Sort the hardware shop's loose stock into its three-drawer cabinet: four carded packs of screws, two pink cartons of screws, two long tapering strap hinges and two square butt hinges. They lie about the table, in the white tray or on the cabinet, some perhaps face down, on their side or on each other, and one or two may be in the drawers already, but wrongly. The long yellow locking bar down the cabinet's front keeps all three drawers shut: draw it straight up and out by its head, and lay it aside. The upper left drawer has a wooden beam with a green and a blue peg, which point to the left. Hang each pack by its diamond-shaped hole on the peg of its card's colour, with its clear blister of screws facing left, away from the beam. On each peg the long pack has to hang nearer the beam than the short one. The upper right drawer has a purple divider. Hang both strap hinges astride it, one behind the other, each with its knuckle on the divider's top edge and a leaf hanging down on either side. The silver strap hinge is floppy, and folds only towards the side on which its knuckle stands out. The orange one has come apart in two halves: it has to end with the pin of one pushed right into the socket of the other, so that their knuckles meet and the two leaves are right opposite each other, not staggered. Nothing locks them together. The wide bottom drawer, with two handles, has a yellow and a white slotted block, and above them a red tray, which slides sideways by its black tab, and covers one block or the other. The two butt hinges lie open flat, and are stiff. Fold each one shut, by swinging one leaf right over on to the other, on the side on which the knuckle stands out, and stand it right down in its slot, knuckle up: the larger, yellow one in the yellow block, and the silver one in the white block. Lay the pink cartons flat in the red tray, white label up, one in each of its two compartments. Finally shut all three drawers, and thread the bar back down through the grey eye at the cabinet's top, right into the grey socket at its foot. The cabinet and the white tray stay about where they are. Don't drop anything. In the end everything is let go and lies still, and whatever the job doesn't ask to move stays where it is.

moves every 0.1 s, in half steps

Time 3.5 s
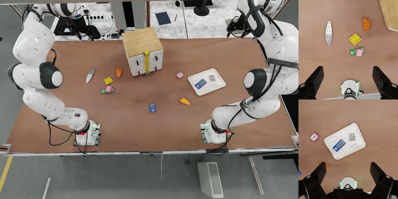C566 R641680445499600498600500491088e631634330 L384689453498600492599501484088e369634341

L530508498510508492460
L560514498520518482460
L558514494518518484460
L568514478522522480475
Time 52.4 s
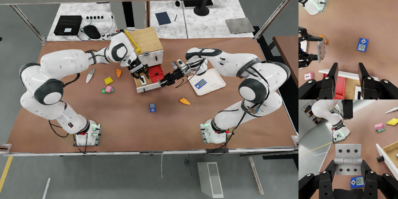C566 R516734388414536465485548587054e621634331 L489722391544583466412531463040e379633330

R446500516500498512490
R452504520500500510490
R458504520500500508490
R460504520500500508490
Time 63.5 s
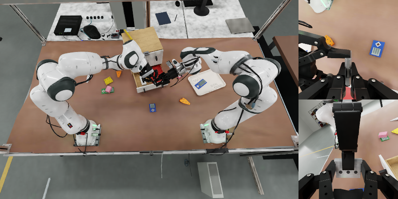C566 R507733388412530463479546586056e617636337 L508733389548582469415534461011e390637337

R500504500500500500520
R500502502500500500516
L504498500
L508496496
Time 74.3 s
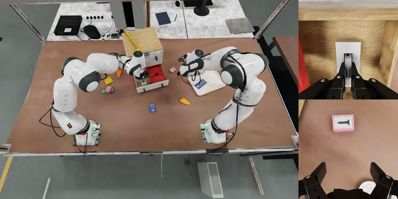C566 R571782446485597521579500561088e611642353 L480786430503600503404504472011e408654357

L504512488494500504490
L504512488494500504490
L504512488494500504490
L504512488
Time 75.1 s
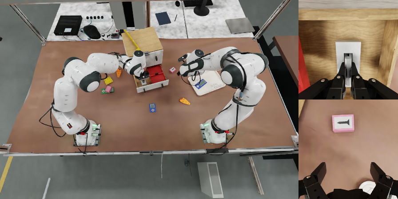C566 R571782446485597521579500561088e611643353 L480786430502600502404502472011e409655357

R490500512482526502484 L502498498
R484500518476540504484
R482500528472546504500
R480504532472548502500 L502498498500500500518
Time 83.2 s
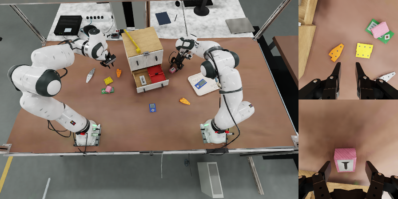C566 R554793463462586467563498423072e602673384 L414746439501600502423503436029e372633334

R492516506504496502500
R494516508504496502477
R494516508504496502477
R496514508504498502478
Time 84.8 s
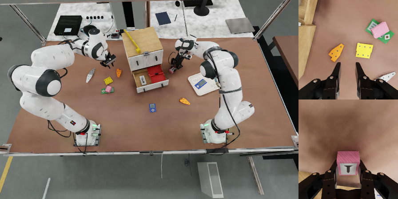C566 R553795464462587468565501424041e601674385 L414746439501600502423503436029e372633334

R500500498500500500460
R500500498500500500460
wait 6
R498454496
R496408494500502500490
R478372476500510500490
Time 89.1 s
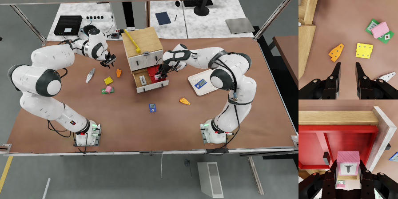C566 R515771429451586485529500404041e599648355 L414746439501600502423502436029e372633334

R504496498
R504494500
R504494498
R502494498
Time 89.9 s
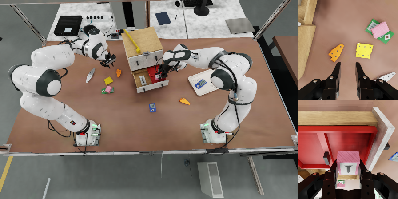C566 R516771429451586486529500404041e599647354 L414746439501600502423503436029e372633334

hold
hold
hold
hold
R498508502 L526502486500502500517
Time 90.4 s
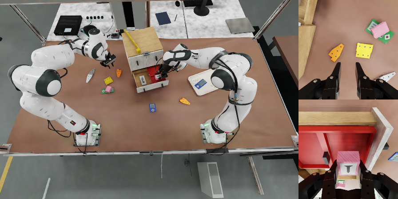C566 R516771428451586486529500404041e599647354 L414746439501600502423503436030e372633334

R498514502 L552502472500504500517
R498520502 L576502458500508500516
R498522502 L566502462500506500500
R498526504 L568504460500508500500
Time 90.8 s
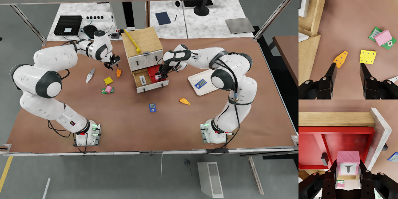C566 R516771428451586485529500404041e599647354 L424746434501600502421502439046e373633333

R496530508 L566504458500508500500
R494536510 L574504454500510500500
R494534512 L558504462500508500500
R494530514 L564504468500508500500
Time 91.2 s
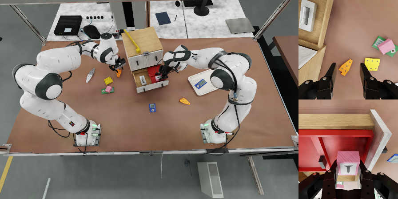C566 R517773427451586485530500404041e599648354 L434746429501600502418502442046e375633333

R492524514 L568504474500508500500
R490518514 L582504474498510500500
R490516514 L566502482498508500500
R490514512 L574500488498508500500
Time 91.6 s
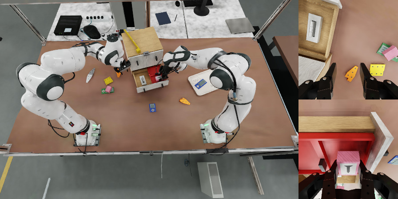C566 R517775427452586485529500404041e598648355 L445747424501600503416502446046e378633333

R488512510 L580500492498508500500
R490506510 L592498492498508502500
R492502508 L574498494496506502500
R498498506500500500514 L576500496496506502500
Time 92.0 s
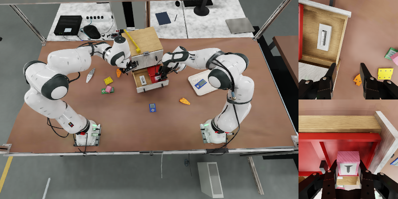C566 R515777429452586485529500404041e597650356 L456747423502600503414503450046e382635336

R500496502500500500513 L578500500496508502500
R502496500500500500513 L588498500496508502500
R504496496500500500511 L572496500496508502500
R504498496 L578498502496508504500
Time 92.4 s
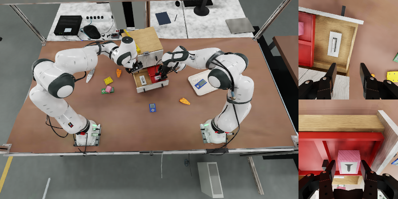C566 R515776429451586486529501404054e597650357 L468747423502600503412503453046e388637340

R504498494 L580500506496508504500
R504498494 L590500510496510504500
R504498494 L572500510496508504500
R512470496 L574506514496508504500
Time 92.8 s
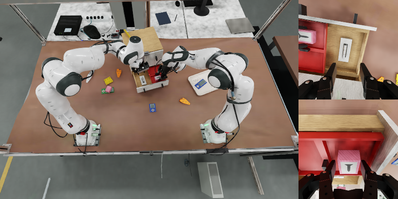C566 R515776429451586486529501404054e597649356 L480747423502600502410503457046e394641345

R518440498 L576508520496508504500
R526412500 L584510522498510504500
R548410498500504498500 L590518530498512504500
R568418492498508496500 L592524538498512504500
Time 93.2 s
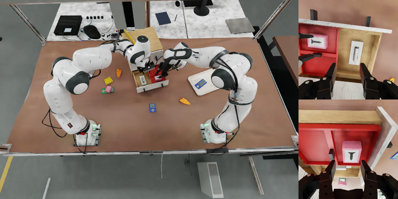C566 R516767431449585487529503404054e601647354 L491750426502600502408502462046e402647350

R584438482496510494500 L590530542496512504500
R600466472496512494500 L584536552496512504500
R608482466496512494500 L580542558496514502500
R614494465496514494500 L576544562498514502500
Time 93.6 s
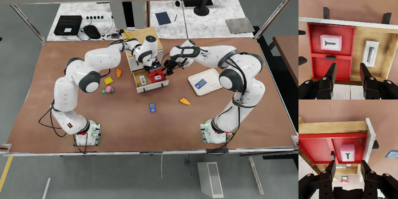C566 R528761431449585489523502403054e608642349 L502756432501600502406501465046e411657358

R592496470496510494500 L558532550498514502500
R592496472498510496500 L548534540498512502500
R594494474500510496500 L540534532496512502500
R604496474502512496500 L538538530496512502500
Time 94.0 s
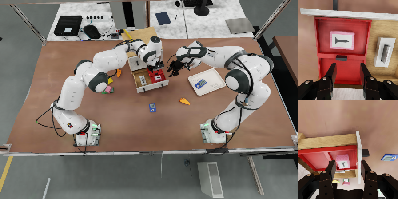C566 R540762429449586491517499401054e613639345 L509763438500600501406501467046e417667363

R584494476502508498500 L528528522498512502500
R586492474502508498500 L520530514498510500500
R590492474502510498500 L512532506498510500500
R600494476502512498500 L508534502498508500500
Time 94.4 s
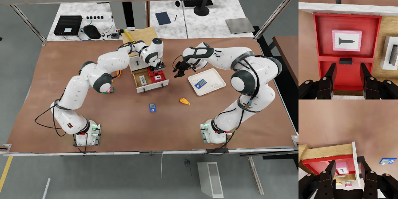C566 R550762428449586493512499401054e618637341 L511769440500600501405500468046e419673366

R582494476502508498500 L508522504498508500500
R556492478 L508522504500508498500
R528490482 L510520504500508498500
R514492484 L510522504500508498500
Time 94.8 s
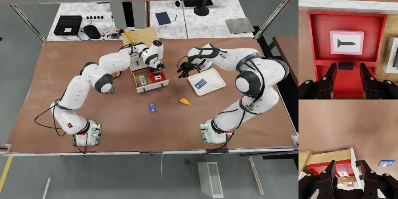C566 R559761426449586496508500400054e622635337 L511774440499600500405499468046e420676366

R510496488 L508524502500508498500
R510498488 L508516502500508498500
R506496492 L506506502500508498500
R504496494 L506498502500508498500
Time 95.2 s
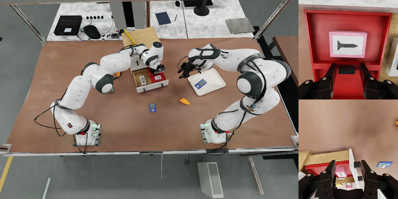C566 R560761425450586496509500400054e623635336 L511777440500600501405500469046e421677367

L504498500498508498500
L494498498498508498500
L482498494498508498500
L462498488
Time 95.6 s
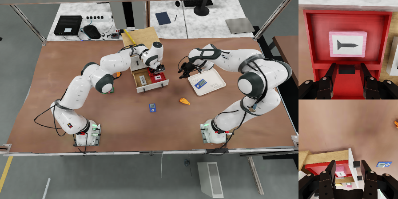C566 R561760425450586496509501400054e623635335 L511777441500600501405500470046e420676367

L442498480
L414498468
L390498455
L400498458496504504500
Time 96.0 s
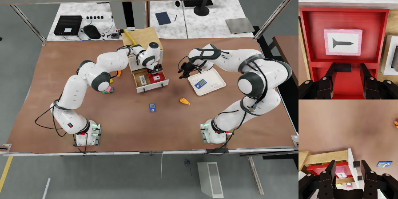C566 R561760425450586496509500400054e623635335 L505777440502600502405502470046e417670366

L392498452496504504500
L390498449
L408498456
L408498454
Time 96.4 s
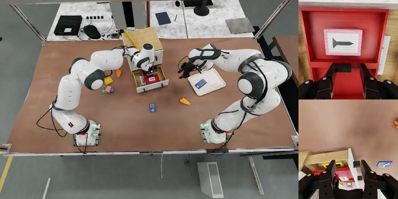C566 R561760425450586496509500400054e623635335 L495777437501600501405501470046e411662363

L414498454
L418498456
L432498460
L438498462
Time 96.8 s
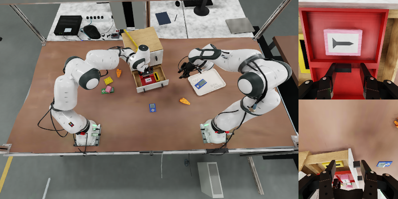C566 R561760425450586496509500400054e623635335 L487777434500600502405501470046e407657361

L446498464
L450498466
L456498468
L458498468
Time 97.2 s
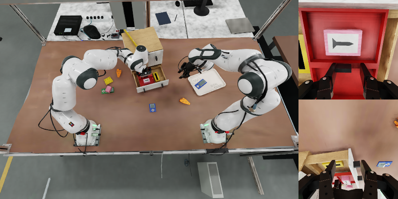C566 R561760425450586496509500400054e623635335 L483777433500600502405501470046e405654360

L458498468
L458498468
L456498468
L460498468
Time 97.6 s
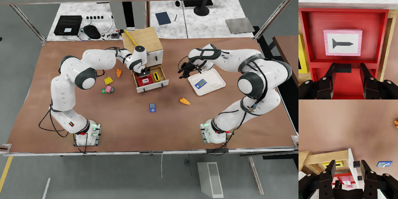C566 R561760425450586496509500400054e623635335 L481777432500600502405501470046e404653359

L464498470
L470498472
L474498474
L476498474
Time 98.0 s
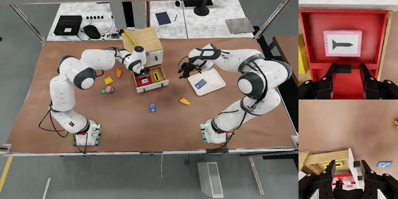C566 R561760425450586496509500400054e623635335 L479777431500600501404501471046e403652359

L478498478
L482496484
L488496490
L490498492
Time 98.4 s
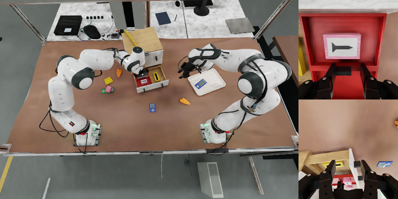C566 R561761425450586496509500400054e623635335 L478777430501600501404501472047e401651358

L490498494
L490498494
L490498494
L490498494
L508458498
L526418504
L498406506500496502540
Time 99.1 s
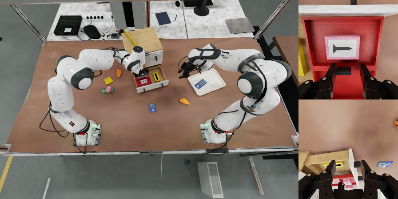C566 R560761425450586496509500400054e623635336 L478773428500600500404500473047e400649357

L472406512502494502540
L442442518506490500540
L422480518508488500528
L412508516508488502516
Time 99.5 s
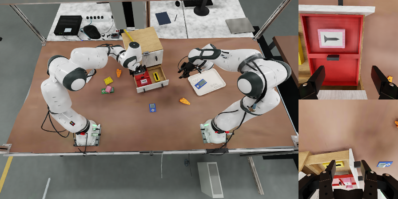C566 R560761425450586496509500400054e623635336 L471765429498600501405499470084e395645352

L438512516508492500500
L440512520510492500500
L440510524512492500500
L428510526514492500500
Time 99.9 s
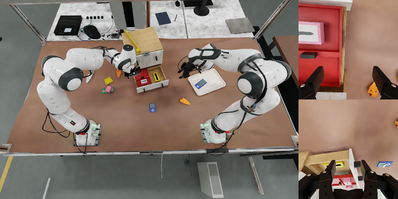C566 R560761425450586496509500400054e623635336 L458770428497600502406498466088e391642350

L444504526512492500500
L440502526512492500500
L436502528512490500500
L428506530514490502500
